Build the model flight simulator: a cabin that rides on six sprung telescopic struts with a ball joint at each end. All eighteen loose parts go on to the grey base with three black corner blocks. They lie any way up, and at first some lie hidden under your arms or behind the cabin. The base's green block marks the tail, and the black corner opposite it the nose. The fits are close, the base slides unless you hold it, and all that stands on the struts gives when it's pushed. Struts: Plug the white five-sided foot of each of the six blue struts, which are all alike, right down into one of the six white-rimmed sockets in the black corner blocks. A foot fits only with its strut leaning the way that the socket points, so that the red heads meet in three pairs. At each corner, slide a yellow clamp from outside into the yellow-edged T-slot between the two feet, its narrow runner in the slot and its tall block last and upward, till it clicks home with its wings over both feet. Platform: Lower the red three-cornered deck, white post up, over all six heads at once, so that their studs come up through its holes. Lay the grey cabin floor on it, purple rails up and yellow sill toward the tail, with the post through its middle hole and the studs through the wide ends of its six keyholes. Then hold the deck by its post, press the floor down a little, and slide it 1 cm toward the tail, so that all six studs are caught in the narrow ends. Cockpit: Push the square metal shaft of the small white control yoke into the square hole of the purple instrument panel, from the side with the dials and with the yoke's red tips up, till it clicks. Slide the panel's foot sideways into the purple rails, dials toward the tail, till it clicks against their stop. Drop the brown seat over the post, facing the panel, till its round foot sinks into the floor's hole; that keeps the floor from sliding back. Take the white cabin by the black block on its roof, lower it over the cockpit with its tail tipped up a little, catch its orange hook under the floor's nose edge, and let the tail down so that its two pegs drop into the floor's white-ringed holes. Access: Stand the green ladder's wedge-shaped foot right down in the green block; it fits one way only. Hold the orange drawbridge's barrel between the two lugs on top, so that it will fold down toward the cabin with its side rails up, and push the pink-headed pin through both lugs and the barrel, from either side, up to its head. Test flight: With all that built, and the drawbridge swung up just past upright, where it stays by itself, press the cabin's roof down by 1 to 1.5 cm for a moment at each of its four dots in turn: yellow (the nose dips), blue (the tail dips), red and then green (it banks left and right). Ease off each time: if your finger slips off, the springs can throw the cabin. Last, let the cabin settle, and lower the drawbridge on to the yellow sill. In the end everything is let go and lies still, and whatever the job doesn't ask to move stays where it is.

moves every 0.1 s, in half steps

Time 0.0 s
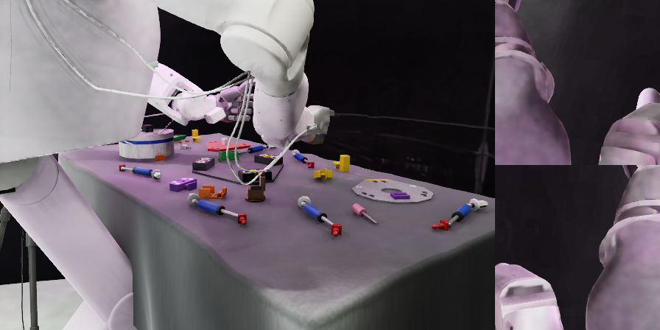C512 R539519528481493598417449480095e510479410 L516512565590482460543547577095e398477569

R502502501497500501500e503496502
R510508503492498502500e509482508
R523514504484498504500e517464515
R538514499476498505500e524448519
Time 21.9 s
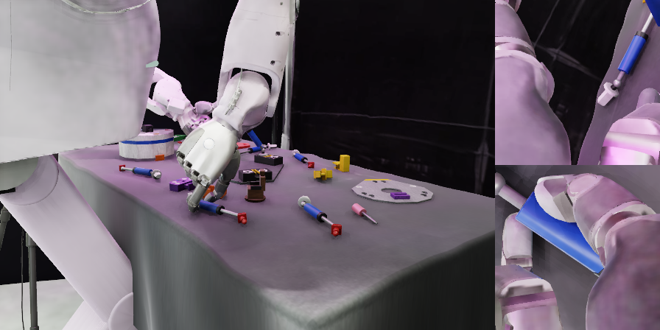C512 R483558449477589538575491565013e513431439 L492532558575493434520597512095e377473571

R494472534522490502490e506482459
R488448563540484503490e509472426
R489428582551480500490e505470405
R490416587556478496490e500474402
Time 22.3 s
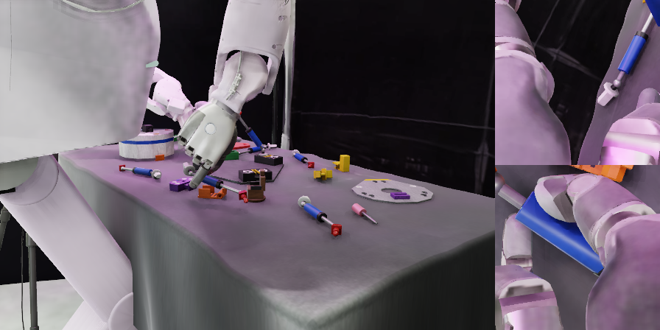C512 R481545464469573561565469569013e514425423 L492532558575493434520597512095e377473571

R493422575551480493490e494482415
R496446546533488496490e495492446
R499478518513496498490e498498480
R498496503
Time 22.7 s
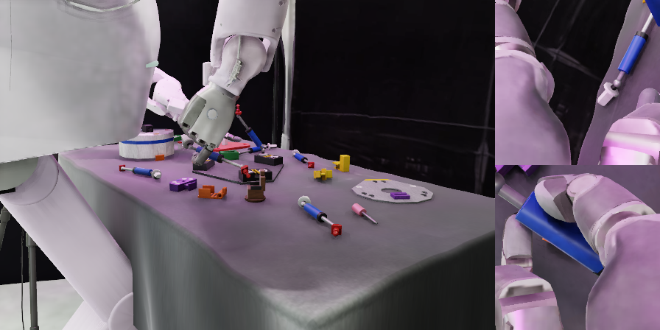C512 R480536472466560572558453566013e513423412 L492532558575493434520597512095e377473571

hold
hold
hold
R500500504e501500503
R499496513505496499490e502504501
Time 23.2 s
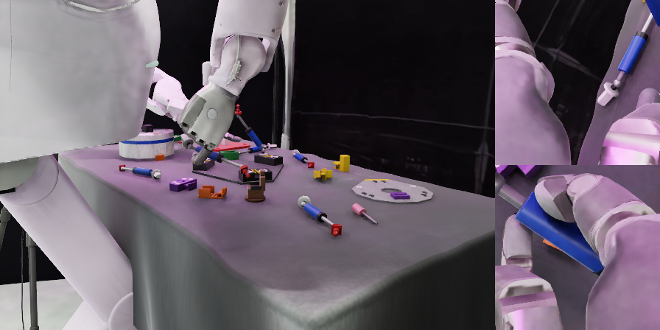C512 R480536473466560573558452566013e513424412 L492532558575493434520597512095e377473571

R498492527514490496490e503508499
R497490540521486496490e504512500
R496484551526484495490e505514499
R492476560532482493490e505518499
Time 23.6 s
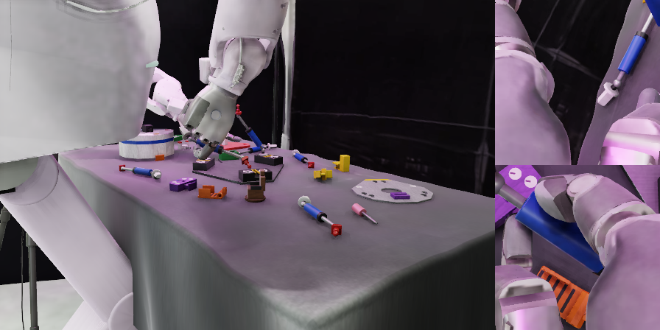C512 R479533483459547578548438562013e514426412 L492532558575493434520597512095e377473571

R490468568538478490490e506520497
R486460575543474490490e506524497
R484450579547474491490e506526497
R480440577553472489490e506528494
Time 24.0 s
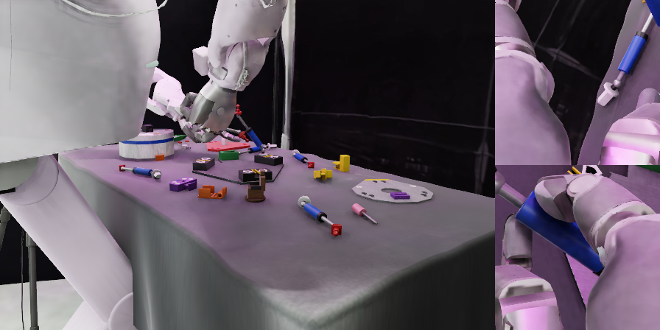C512 R475522500446523581531416544013e515431412 L492532558575493434520597512095e377473571

R480430574554472488490e507530492
R479422567555472486490e505530491
R479416559558470485490e505530491
R480414549558468485490e504532493
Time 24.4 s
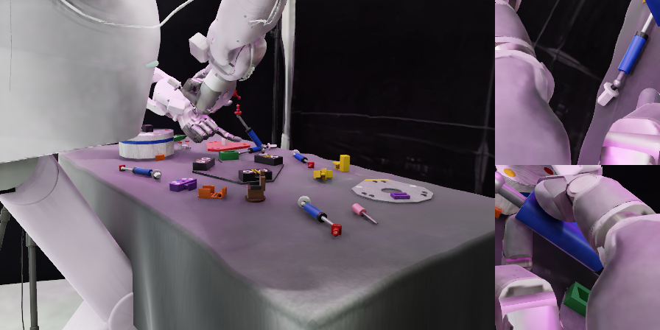C512 R470504515428496570514401508013e517438410 L492532558575493434520597512095e377473571

R480414537557468482490e503532490
R483416525556470480490e503532488
R487420513554472479490e501532487
R492426505553472478490e499532486
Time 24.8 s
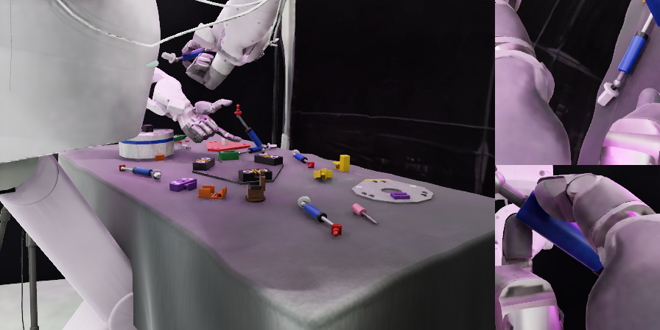C512 R467487519414484548502404472013e517444407 L492532558575493434520597512095e377473571

R498436496550472474490e499530486
R503448488545474471490e497528485
R506460482539478470490e496526484
R512470479534480469490e496524484
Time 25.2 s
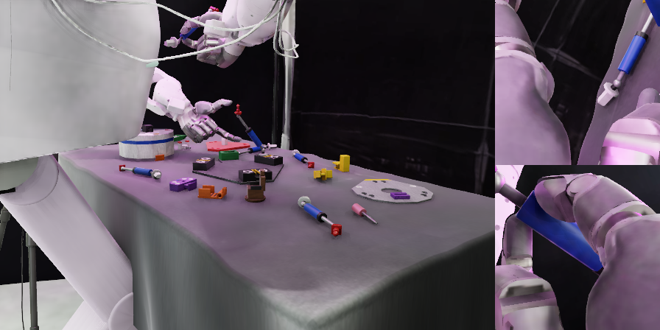C512 R467474516403494522490424436013e516451404 L492532558575493434520597512095e377473571

R518480478530480469490e496522484
R523490477526484469490e495522485
R528498477523486469490e494520483
R529502478518488469490e495518485
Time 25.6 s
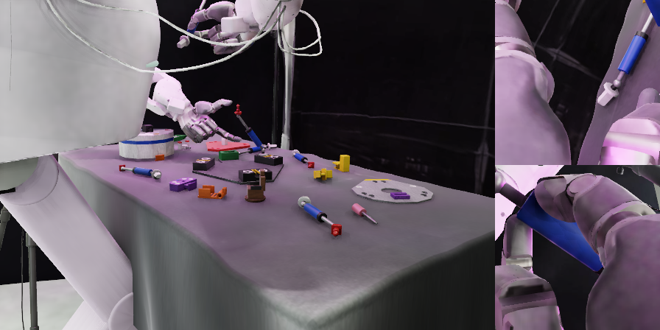C512 R472472510402516510483441421012e515456401 L492532558575493434520597512095e377473571

R530506481513492470490e495514485
R532510482511494474490e495512488
R531510483509494477490e494512490
R527510486504496481490e495510492
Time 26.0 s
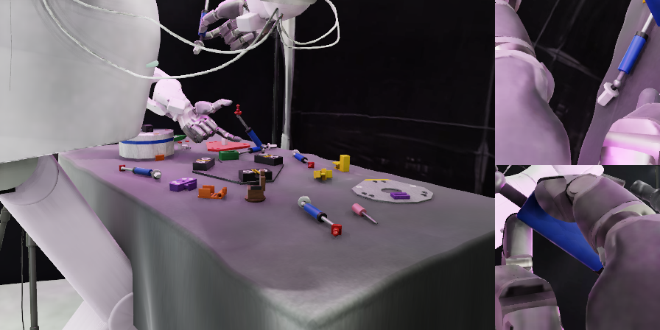C512 R479475507406534507476451416012e514458398 L492532558575493434520597512095e377473571

R522508490502498485490e497506494
R517506491502498489490e498504496
R509504496501498494490e499502497
R503502499e500502500
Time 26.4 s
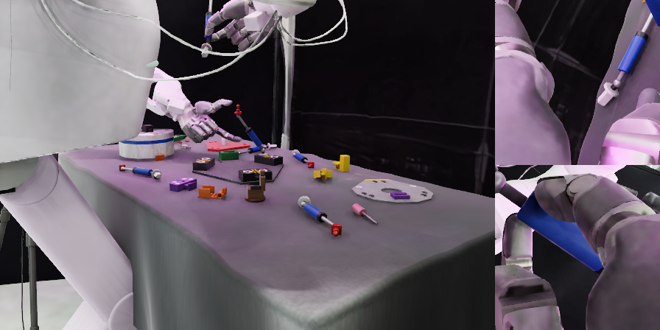C512 R482476505409540506474454415012e514459397 L492532558575493434520597512095e377473571

hold
hold
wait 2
L504488493503504495500e500502500
L515458474508512486500e500504500
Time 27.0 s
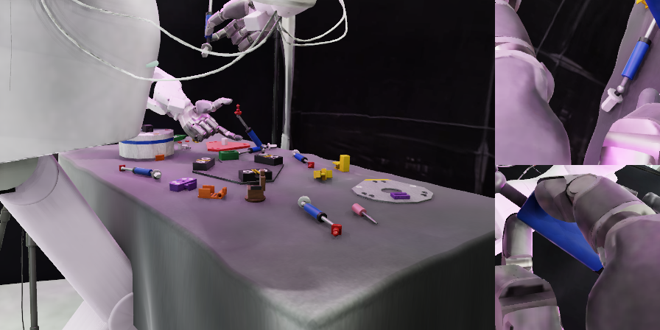C512 R482476505409540506474454415012e514459397 L493529557573492432523596513095e377473571

L524424456515524474500e501504498
L524400444523532465500e501506498
L519390439530534462500e499508497
L510394443531532463500e499508497
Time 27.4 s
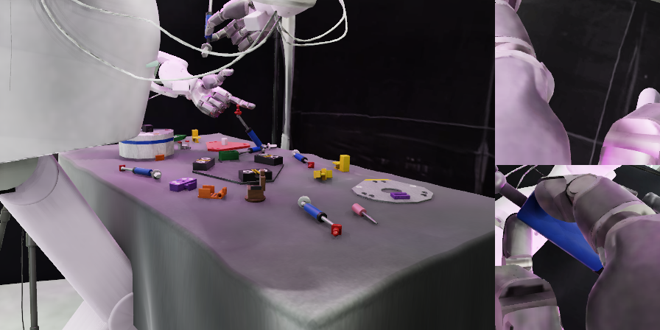C512 R482476505409540506474454415012e514459397 L497507545552490415552583522095e377474571

L502410453531526467500e499506497
L499432467526520476500e499506497
L497460482515512486500e499504497
L500488493506504494500e500502500
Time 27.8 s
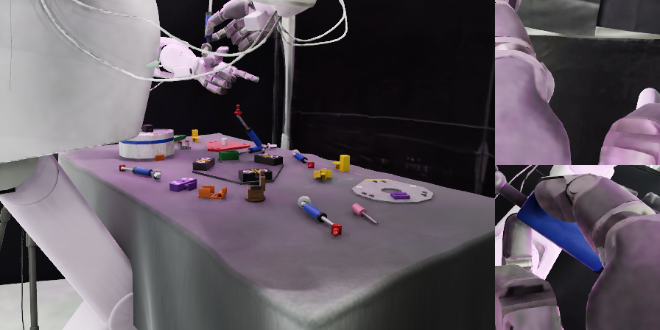C512 R482476505409540506474454415012e514459397 L497495539539497408567570526095e377475570

hold
hold
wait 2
L499488495503504495500e502500501
L497456477514514480500e508498502
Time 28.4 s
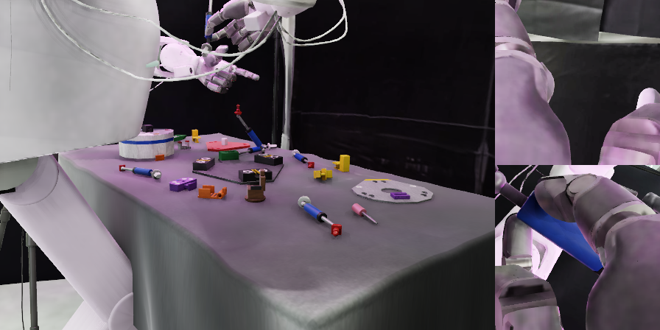C512 R482476505409540506474454415012e514459397 L497492537536499407571566526095e377475571

L495420458527528462500e517496503
L485402442537538452500e523494504
L470400436544544449500e523492504
L459410439547544449500e526492504
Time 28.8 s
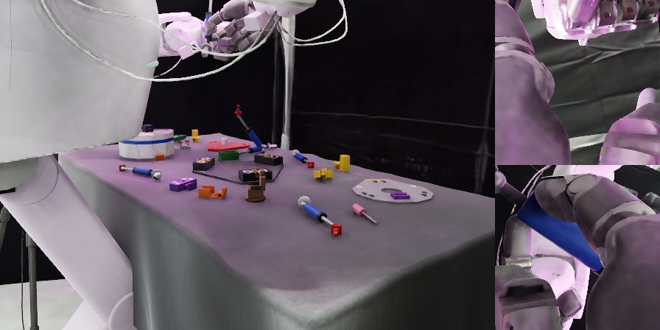C512 R482476505409540506474454415012e514459397 L492472525510520402595528515095e382474571

L455428446545542455500e524490503
L457448458542536464500e524490503
L467464473533526475500e518492501
L480482486520514486500e511496502
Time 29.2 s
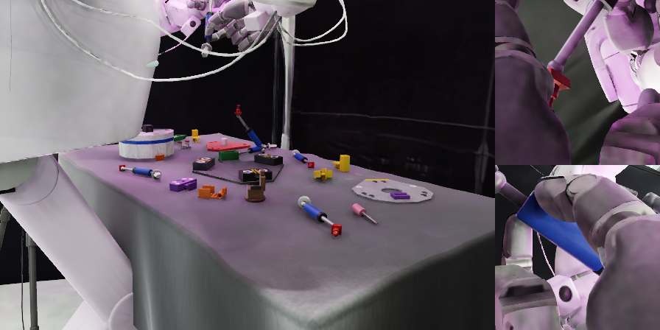C512 R482476505409540506474454415012e514459397 L484462517495546411600503496095e386472572

L494494494508506495500e504498500
hold
hold
hold
hold
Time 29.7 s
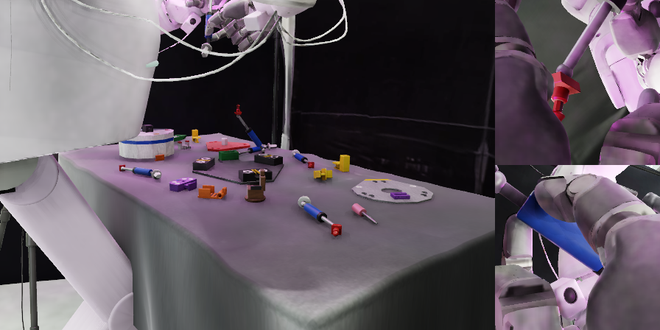C512 R482476505409540506474454415012e514459397 L483462517494548412600502494095e387472572

L500504493498502499460
L498508487499504497460
L499510486499504497471
L499510486499504497485
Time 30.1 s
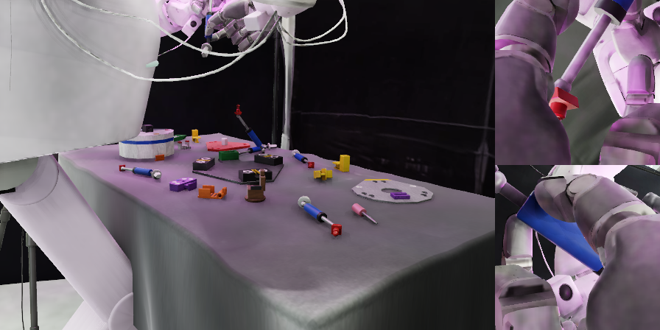C512 R482476505409540506474454415012e514459397 L483463514493547412600500492041e387473572

L500510488499504497495
L499506490
L500504493
L501506494500502500494
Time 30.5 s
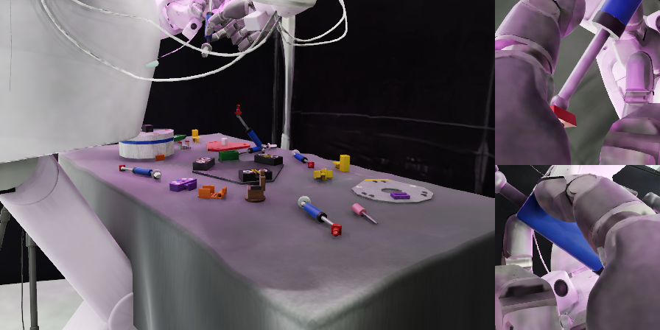C512 R482476505409540506474454415012e514459397 L483465512492547412599499490036e388474571

L500506493500502500494
L500506493
L500506493
L500504493
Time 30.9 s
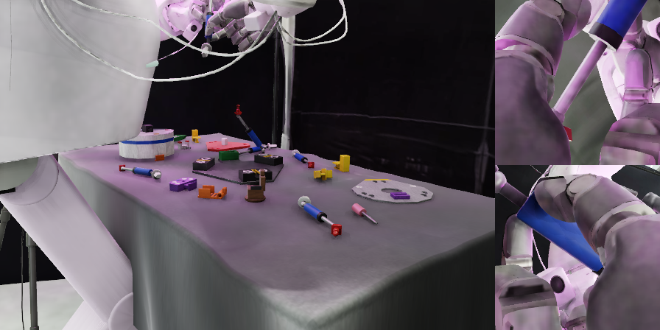C512 R482476505409540506474454415012e514459397 L483466511491547412599499489032e388475571

L501504494
L501504494
L500506496
L500506496
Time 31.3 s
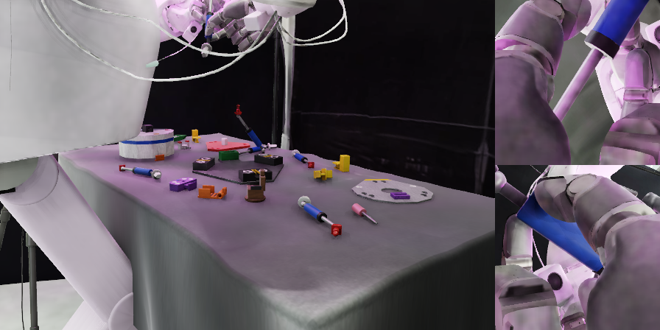C512 R482476505409540506474454415012e514459397 L483467510491547412599499489032e388475571

L500504493
L500504493
L500504496
L501502498500500500491
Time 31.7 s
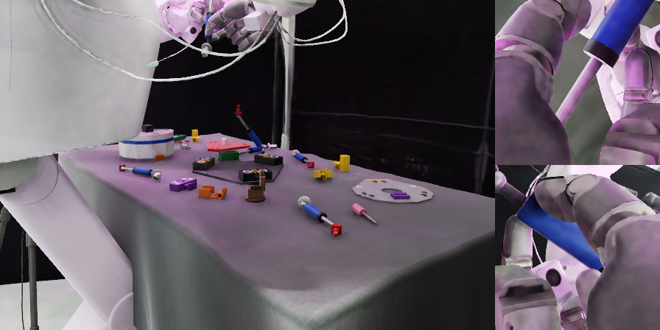C512 R482476505409540506474454415012e514459397 L483467508491547412599499489029e388475571

L499502497500500500491
L500502496500500500488
L501502498500500500491
L500502500500500500485
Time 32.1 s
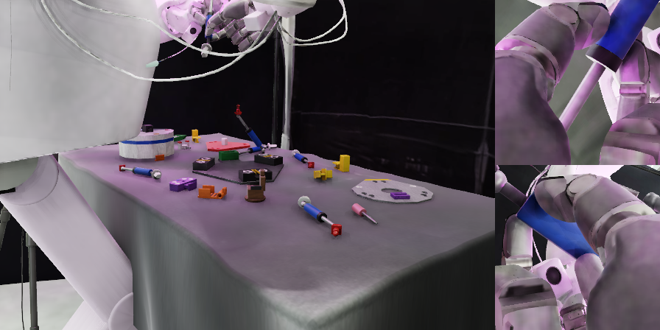C512 R482476505409541506474454415012e514459397 L482467508490547412599499489014e388476570

L502500501500498500488
L502500501500498500489
L502500501500500500489
L502500501500500500489
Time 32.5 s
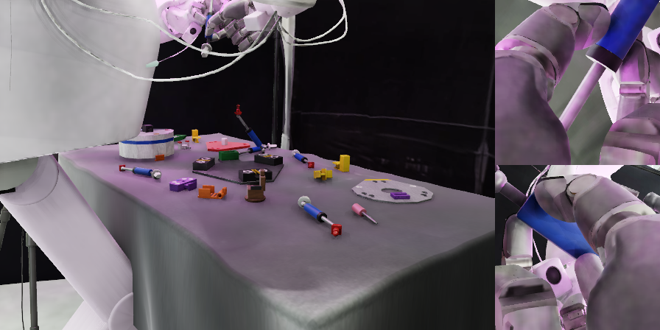C512 R482476505409541506474454415012e514459397 L482468508491546412599499489014e388476570

hold
hold
R500500500500500500528
R503500499500500500528
R503498499500500500518
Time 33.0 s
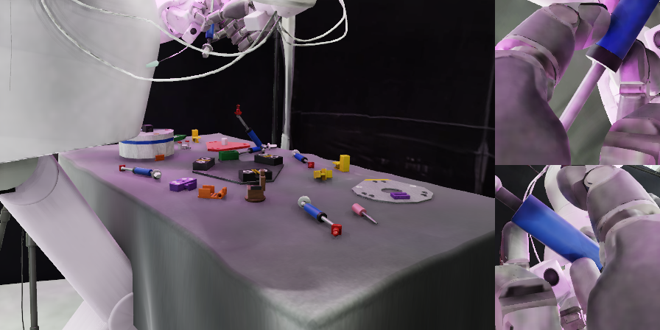C512 R482476505409540506474454415033e514459397 L483468508491547412599499490014e388476570

R504500500
R504500500
hold
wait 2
R526494499e502496501
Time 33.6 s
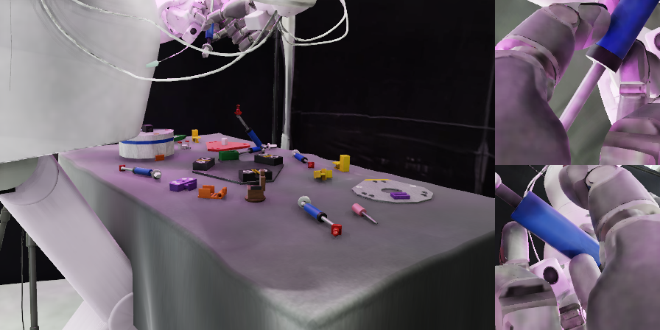C512 R483475505409540506474454415034e514459397 L483468508491547412599499489014e388476570

R568480496e503486506
R571474493e505484508
R533486496e502494504
R504498500
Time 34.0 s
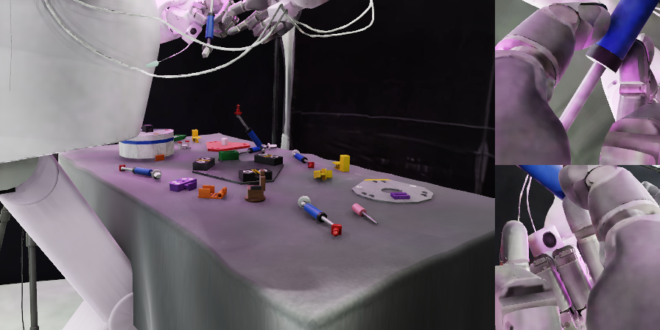C512 R494471504409541506474454415034e514457398 L483468508491547412599499489014e388476570

hold
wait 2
R523528511498510499500e499504502
R577596531493532496500e500516504
R629672534487550490500e498530508
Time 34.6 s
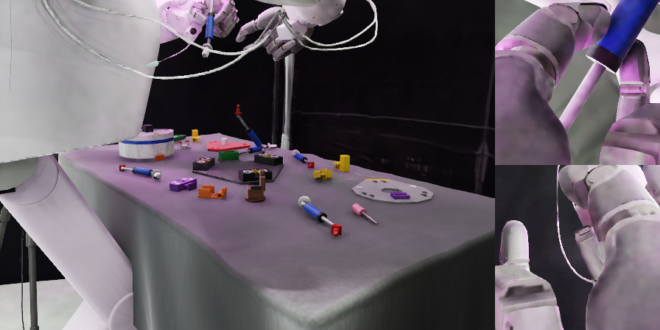C512 R506487508412544520458452423034e514459399 L483468508491547412599499489014e388476570

R647716508483554481500e497536510
R625706476484542476500e496532507
R576636470488522481500e497522505
R526550487495508492500e498508503
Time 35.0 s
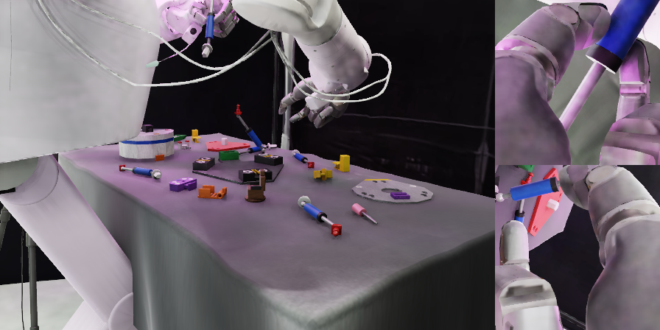C512 R528522506427558536434453441034e513465400 L483468508491547412599499489014e388476570

R503508499
hold
hold
hold
L509508501503498499490e504500500
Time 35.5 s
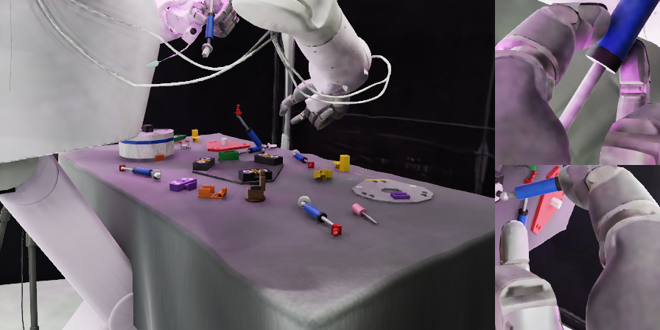C512 R528522506427558537434453442034e513465400 L483468508491547412599499490014e389476570

L530532504507494500490e516498500
L558564509517490499490e532496498
L579592512527486497490e547492495
L588614517535486495490e557488494
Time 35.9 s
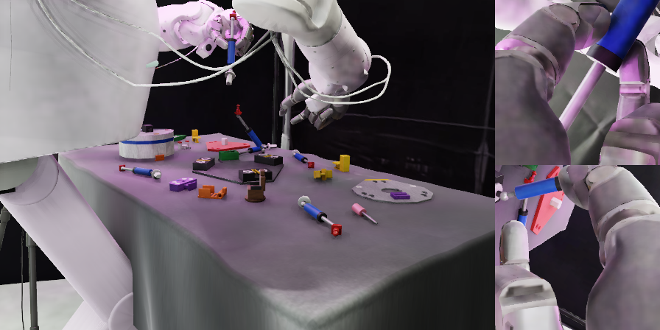C512 R528522506427558537434453442034e513465400 L497485511499561421600499498014e396474570

L587632526544490493490e563484491
L580638533552496491490e567478489
L569634545559502491490e566474486
L557620557562506490490e561472483
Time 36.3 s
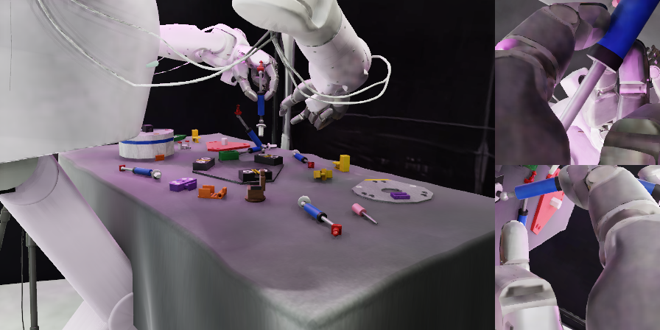C512 R528522506427558537434453442034e513465400 L513515520506588452600493499014e410469567

L544600563560510489490e553470485
L532574563553512489490e543472486
L524548554539512493490e532480489
L514524531524508495490e519488491
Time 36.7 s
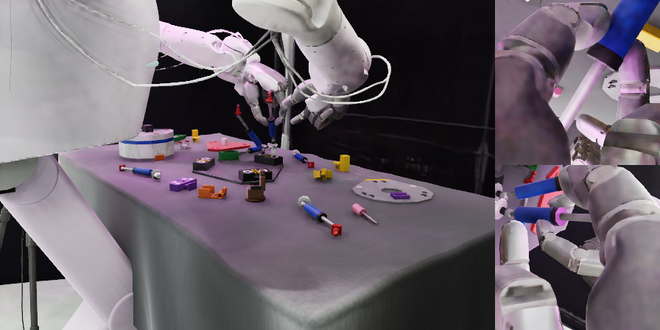C512 R528522506427558537434453442034e513465400 L520530533509598485599489487014e418465564

L506508510510502499490e506496497
hold
hold
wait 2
L501504503497502501490
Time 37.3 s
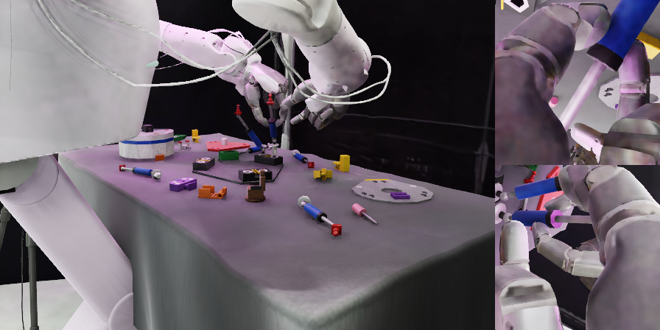C512 R528522506427558537434453442034e513465400 L520531534509599487598489486014e419464564

L501506503
L500508500
L501508498
L500510500
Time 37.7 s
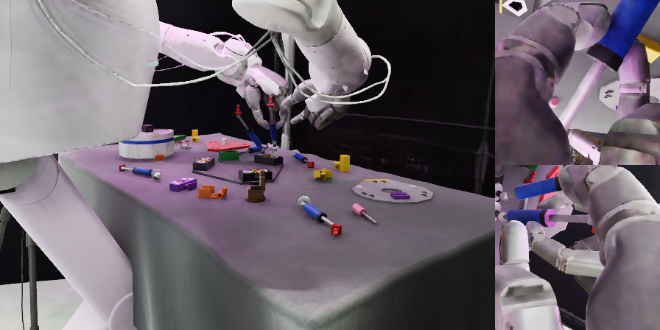C512 R528522506427558537434453442034e513465400 L520532534509599486598489486014e420465563

L498510499
L498510499
L500510500
L500510500
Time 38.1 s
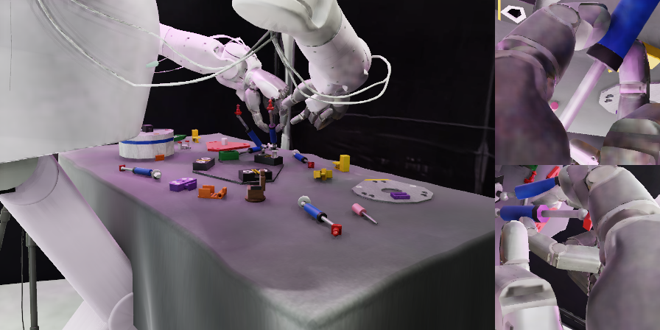C512 R528522506427558537434453442034e513465400 L520534534509599486598489486014e420466563

L500508500
L500508500
L500508500
L500506500
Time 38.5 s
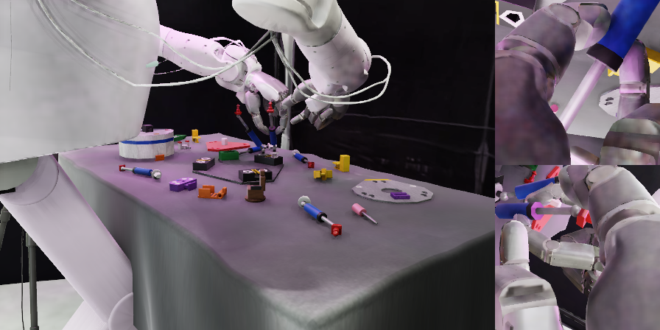C512 R528522506427558537434453442034e513465400 L520536534509599486598489486014e420467563

L500506500
L500506500
L500508500
L500508500
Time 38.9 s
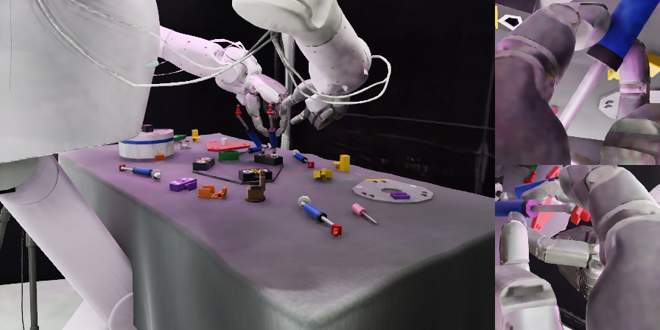C512 R528522506427558537434453442034e513465400 L520537534509599486598489486014e421467562

L500508500
L500508500
L500508500
L500504500
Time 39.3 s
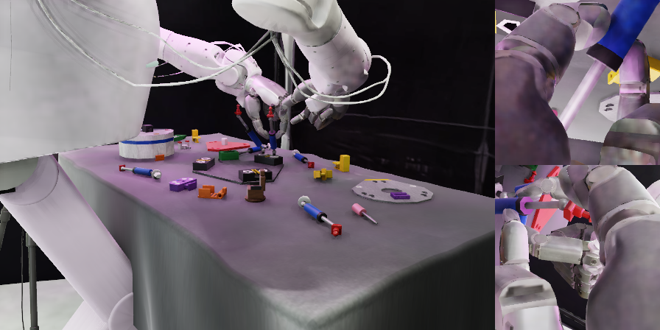C512 R528522506427558537434453442034e513465400 L520538534509599486598489486014e421468562

Le504492500
Le504492500
hold
hold
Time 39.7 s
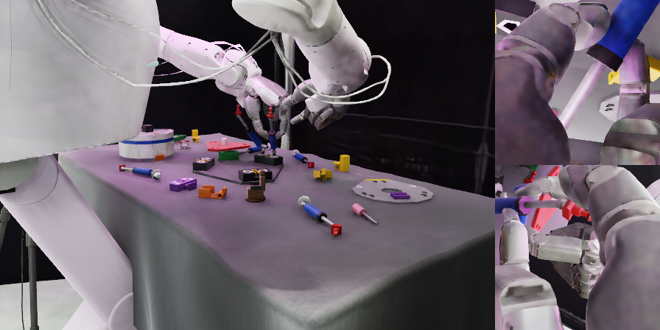C512 R528522506427558537434453442034e513465400 L520539533509599486598489486014e421467562

hold
hold
L501500503500500500514
L501500503500500500509
L500500500500500500516
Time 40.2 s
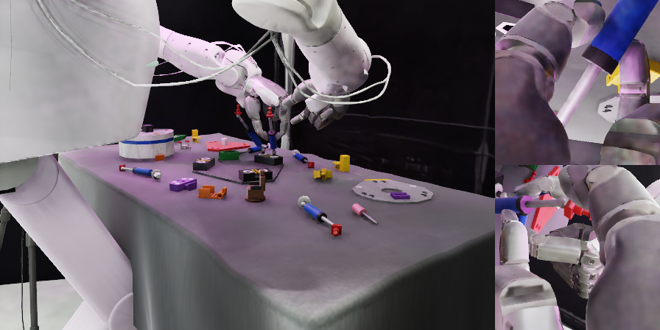C512 R528522506427558537434453442034e513465400 L520539534509599486598489486021e421467562

L499498497500502500513
L500496500500502500506
L500494500
hold
